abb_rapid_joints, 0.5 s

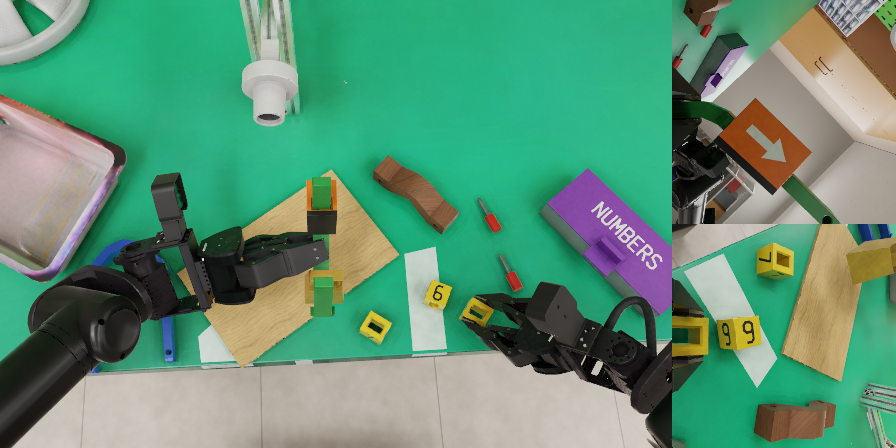R joints -6 -65 46 -107 -39 12 17, 396 -203 29, 44 64 -63, 83 -56 1, 30. L joints -39 38 -71 -72 91 8 -55, 461 18 161, 15 -98 13, -69 -1 72, 12. Camera 207 4 978, 33 -1 -94, -4 -100 0
T_ROB_R: MoveAbsJ [-6.4,-65.4,46.4,-106.8,-39.3,11.7,16.9], vmax, fine, tool0;
T_ROB_R: g_MoveTo 29.8;
T_ROB_L: MoveAbsJ [-38.8,38.1,-71.3,-72.4,91.4,7.7,-55.2], vmax, fine, tool0;
T_ROB_L: g_MoveTo 12.1;

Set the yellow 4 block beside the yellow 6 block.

T_ROB_R: MoveAbsJ [-6.2,-64.9,46.7,-106.0,-38.9,11.2,17.1], vmax, fine, tool0;
T_ROB_R: g_MoveTo 16.0;
T_ROB_L: g_MoveTo 0.0;
